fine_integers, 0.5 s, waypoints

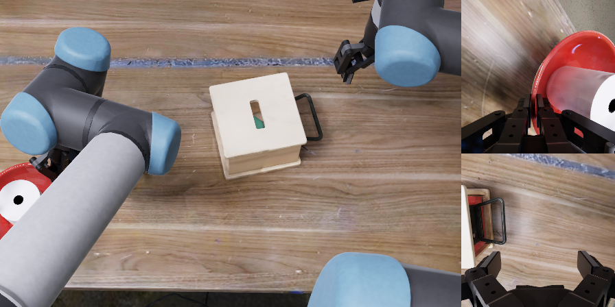R 621 -246 203, 0 0 -100, 22 -98 0, 85. L 473 288 101, -32 31 -89, -63 63 45, 6. Camera 108 -8 1046, 40 0 -92, 0 -100 0
62149,-24567,20342,31201,3441,-53,8473,47306,28755,10073,11120,-26698,-6296,596

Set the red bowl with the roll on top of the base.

62146,-24543,20349,31203,3440,-57,8492,53176,19145,19569,17761,-23183,-4014,12
